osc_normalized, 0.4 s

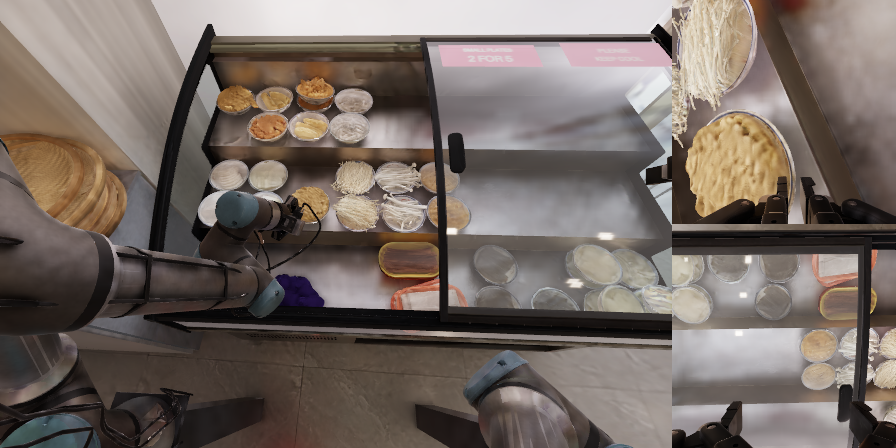R 373 -467 492, 47 2 -89, 0 100 2, 88. L 545 140 62, 43 -21 -87, -79 38 -48, 14. Camera 115 -20 798, 49 4 -87, 4 -100 -2

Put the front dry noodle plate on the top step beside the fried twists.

[0.000, 0.000, 0.000, 0.000, 0.000, 0.000, -1.00, 0.052, -0.023, -0.102, 0.000, 0.000, 0.000, 0.68]
